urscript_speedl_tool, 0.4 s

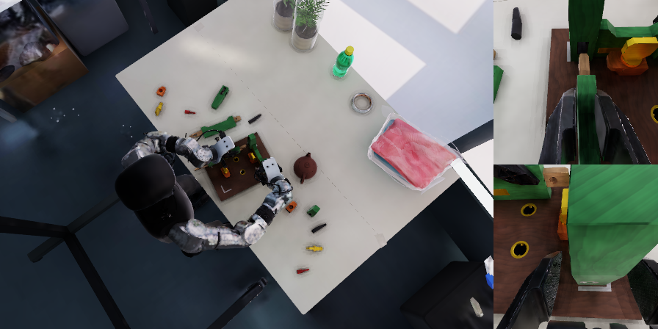R 57 1221 320, -36 60 72, 90 1 44, 55. L -48 1210 381, 72 60 36, 45 0 -89, 14. Camera 1257, -1 97 26, 100 1 0

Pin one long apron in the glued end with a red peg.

speedl(in_tool([-0.001, 0.000, 0.007, 0.00, 0.00, 0.00]), a=5) # right
rq_move(83) # right
speedl(in_tool([0.000, 0.000, 0.000, 0.00, 0.00, 0.00]), a=5) # left
rq_move(255) # left
